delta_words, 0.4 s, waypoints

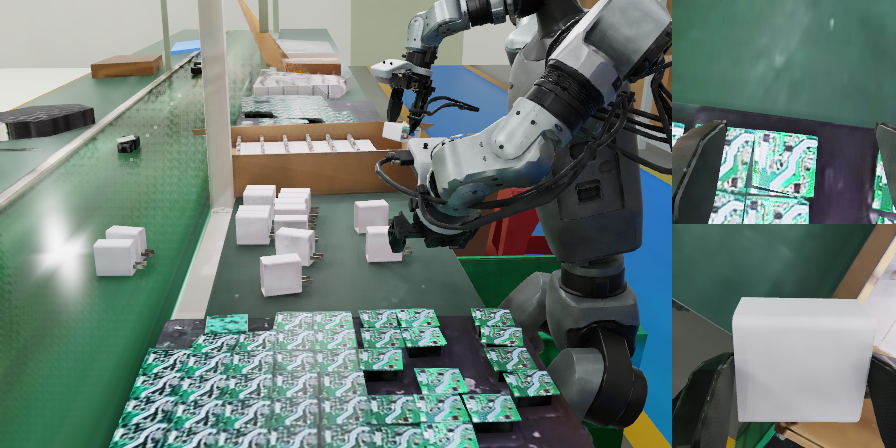R 123 264 1300, -24 96 -17, -57 0 82, 50. L 103 294 759, -9 70 70, 99 -1 14, 62. Camera 404, 0 33 94, 100 0 0

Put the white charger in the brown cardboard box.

R down 1 away 88 tipaway 1 cw 30 tipright 2 close 11 L tipaway 0 open 1
